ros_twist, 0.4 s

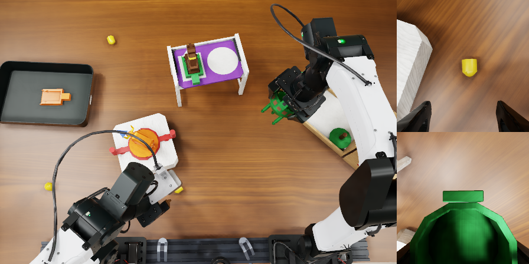R 329 -181 159, -1 24 -97, -75 -65 -16, 64. L 136 115 84, 31 -40 -86, -82 -58 -2, 56. Camera 29 22 903, 30 0 -95, -1 -100 0

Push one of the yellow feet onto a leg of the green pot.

right_twist: {linear: {x: -0.011, y: 0.024, z: -0.017}, angular: {x: 0.10, y: 0.06, z: -0.02}}
right_gripper: {position: 0.052}
left_twist: {linear: {x: 0.009, y: -0.008, z: -0.006}, angular: {x: -0.01, y: -0.02, z: 0.00}}
left_gripper: {position: 0.057}
